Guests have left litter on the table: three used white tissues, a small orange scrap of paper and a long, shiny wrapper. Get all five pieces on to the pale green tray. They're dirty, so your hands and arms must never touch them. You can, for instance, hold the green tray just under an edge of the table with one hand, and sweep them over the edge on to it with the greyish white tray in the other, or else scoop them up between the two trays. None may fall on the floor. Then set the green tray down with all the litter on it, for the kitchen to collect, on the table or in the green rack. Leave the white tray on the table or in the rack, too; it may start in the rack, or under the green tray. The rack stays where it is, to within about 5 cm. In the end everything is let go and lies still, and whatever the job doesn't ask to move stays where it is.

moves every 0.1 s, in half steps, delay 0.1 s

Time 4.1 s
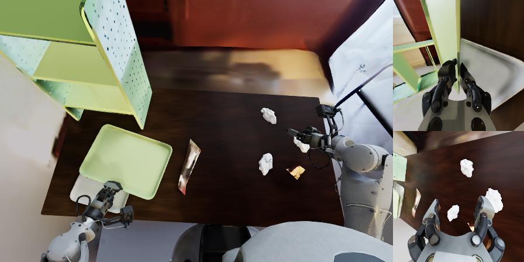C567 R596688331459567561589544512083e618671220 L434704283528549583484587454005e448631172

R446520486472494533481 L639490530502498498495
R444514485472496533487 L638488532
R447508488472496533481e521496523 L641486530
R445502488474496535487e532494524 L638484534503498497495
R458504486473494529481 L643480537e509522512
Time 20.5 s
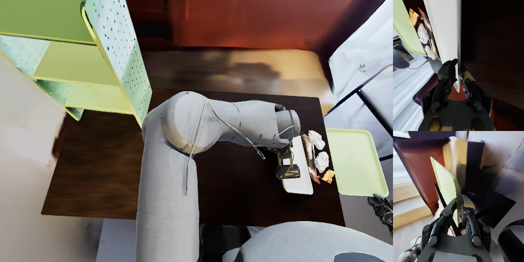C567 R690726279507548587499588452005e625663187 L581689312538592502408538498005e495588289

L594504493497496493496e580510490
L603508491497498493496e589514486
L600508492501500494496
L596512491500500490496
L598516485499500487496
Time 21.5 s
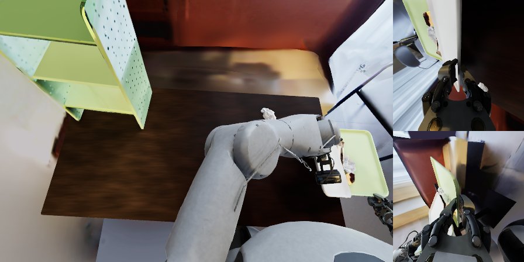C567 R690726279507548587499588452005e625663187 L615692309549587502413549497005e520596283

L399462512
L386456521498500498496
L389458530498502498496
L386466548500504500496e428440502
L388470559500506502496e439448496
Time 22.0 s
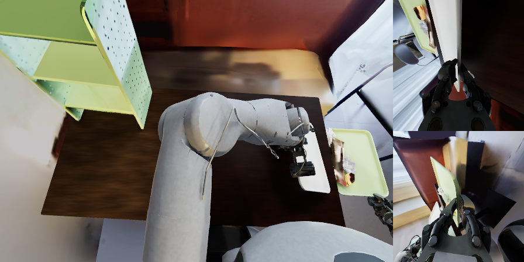C567 R690726279507548587499588452005e625663187 L590684314549587501413549497005e499584288

L386472566501506504496
L388472569502506502496
L389476573502506502496
L389478573500504502496
L389484573501504504496
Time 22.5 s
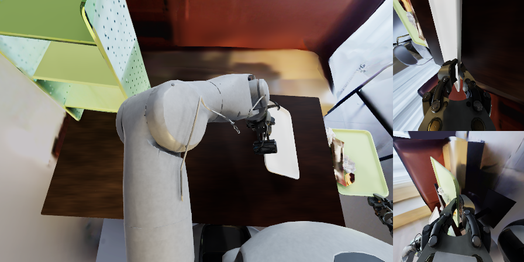C567 R690726279507548587499588452005e625663187 L562678329547588498412547504005e486576287

L389488573501506504496
L389490573501506504496
L387496575501504504496
L394504570499504504496
L401508566499506504496
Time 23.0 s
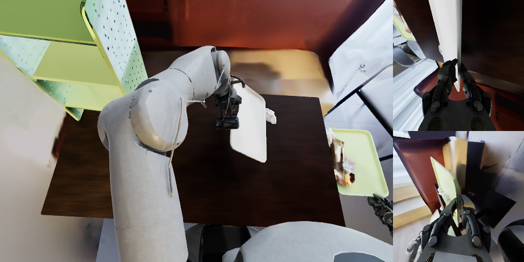C567 R690726279507548587499588452005e625663187 L534676347543590495410543510005e480579287

L436532545501504504496
L469552528501500506496
L497552505
L502540500500500502496
L504520499
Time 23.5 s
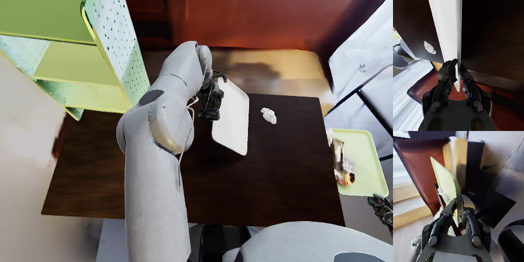C567 R690726279507548587499588452005e625663187 L523684356539592495409539512005e483591289

L502506498
hold
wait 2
R501500506 L517506496499502496496
R502500511 L532514495498504489496
R501500525 L569518487497506485496
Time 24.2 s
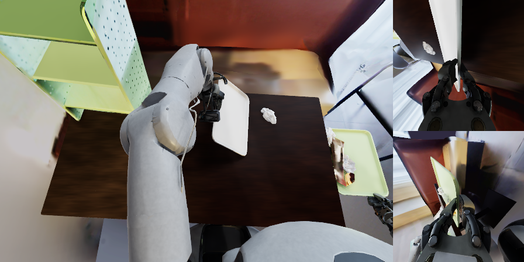C567 R691726279507548587499588452005e625664188 L525686356540592495409540513005e484593289

R500502537 L590518482499508487496
R500500547 L608510475500506492496
R501500549 L609504474499504496496
R503500550 L608498467
R503500550 L607498465
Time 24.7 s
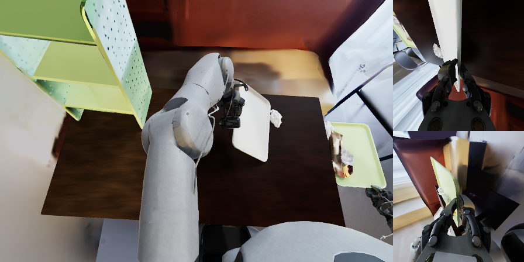C567 R691726288507548587499588452005e627665192 L547689351546589493413546516005e493597289

R501498548 L605498462499500496496
R500498545 L605498462e557488493
R501500533 L603498460498496498496e559488491
R501500523 L599500461500496502496
R500502510 L600500457500494498496
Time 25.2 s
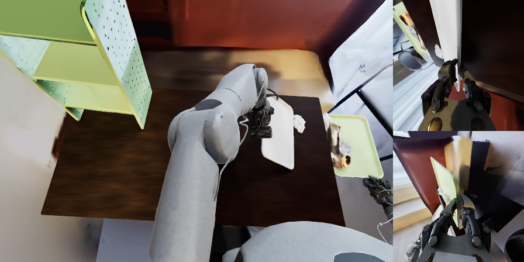C567 R691726298507548588499588452005e629666198 L573689342547588493413548514005e506596288

R499502504 L603502454499490496496
L600504449499488496496
L600502447499488496496
L593504443497488495496
L590504447497488493496
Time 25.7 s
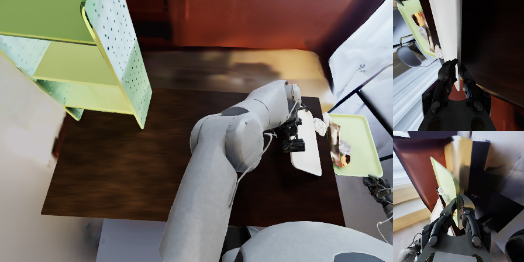C567 R691726299507548587499588452005e629667199 L597690332550587499414550505005e516596285

L581504451497488493496
L579504452497490493496
L574504455499490494496
L573504459499490494496
L554502469497492495496
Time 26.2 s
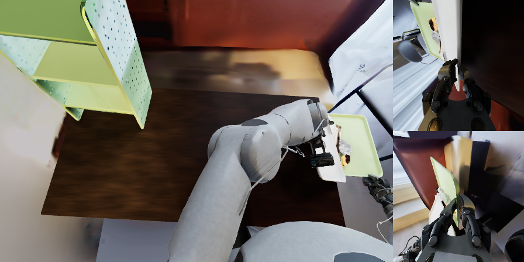C567 R691726299507548587499588452005e629667199 L616691322554584505416554496004e524599281

L537500480499494496496
L499496494
L475494494
L435486497
L410478498
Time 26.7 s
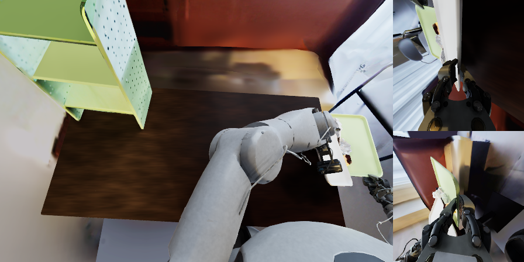C567 R691726299507548587499588452005e629667199 L618691317555583506417556493004e522598282

L392474498
L392474496
L416478497
L438484500
L471490500e486474499
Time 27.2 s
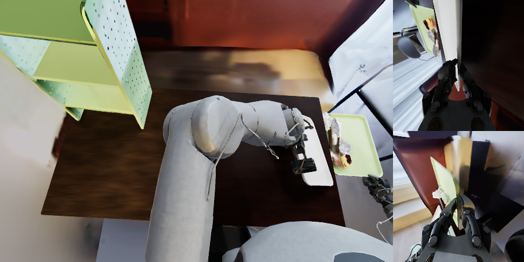C567 R691726299507548587499588452005e629667199 L595686317556583506417556493004e503586288

L490496500e503484497
hold
hold
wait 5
L516500504
L531502507
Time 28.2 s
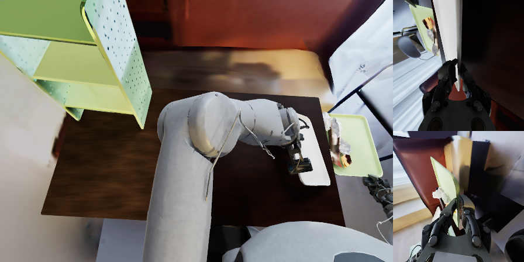C567 R691726299507548587499588452005e629667199 L593686317556583506417556493004e502584288

L559506511498498500496
L577508513
L586506511498496498496
L580506510
L571506502
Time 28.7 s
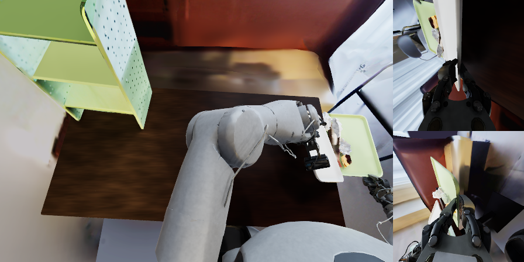C567 R691726299507548587499588452005e629667199 L608687320556583507418556491004e514591285

L566504497498498498496
L563504494
L563504494500498498496
L550504495
L537500490499496494496
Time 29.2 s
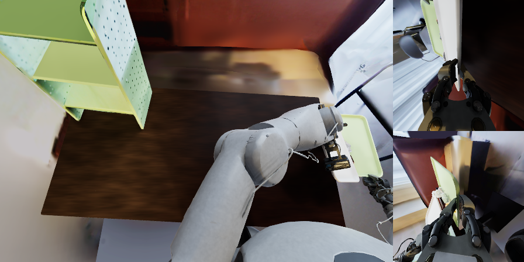C567 R691726299507548587499588452005e629667199 L624687320556582508418557491004e527600280

L521498490497496493496
L505500497
hold
hold
hold
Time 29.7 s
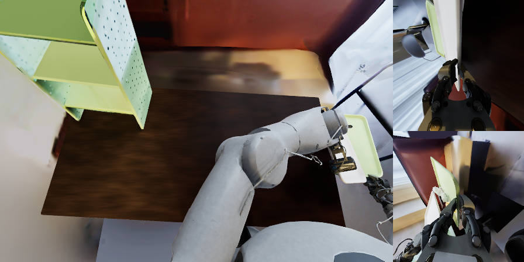C567 R691726299507548587499588452005e629667199 L628687318559581508420559490004e526603280

L478504499
L455506500500500502496
L412502500
L384496496
L366498492498498498496e389434536
L369502491e399434520
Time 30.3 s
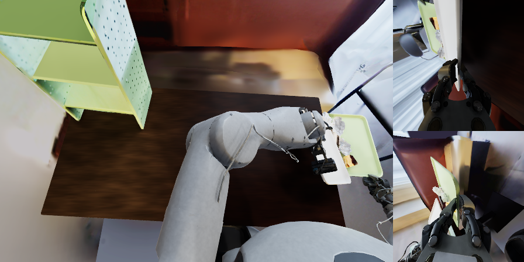C567 R691726299507548587499588452005e629667199 L610688317559580508421560489004e510597286

L363520491502500500496
L366528494503498497496
L369534489501498496496
L369536489499496494496e419482494
L369532491499496494496e423482488
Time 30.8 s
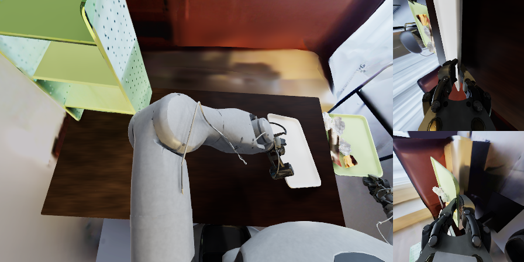C567 R691726299507548587499588452005e629667199 L578693314563577509424564489004e485589289

L363530489501496496496
L365524488502496492496
L364524485502496492496
L364524485500494492496
L366524486500494492496
